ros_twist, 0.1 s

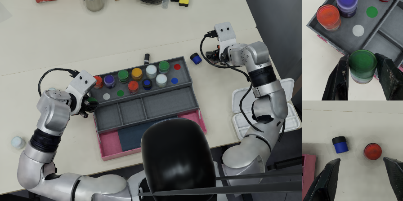R 402 -238 95, 58 10 -81, 11 -99 -4, 55. L 299 172 130, 30 -46 -84, -78 -62 6, 32. Camera -66 72 950, 37 -8 -92, -20 -98 0

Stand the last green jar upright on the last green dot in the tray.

right_twist: {linear: {x: 0.004, y: -0.012, z: -0.023}, angular: {x: -0.05, y: 0.04, z: -0.11}}
right_gripper: {position: 0.056}
left_twist: {linear: {x: 0.066, y: -0.181, z: -0.005}, angular: {x: -0.95, y: -0.83, z: 0.09}}
left_gripper: {position: 0.021}
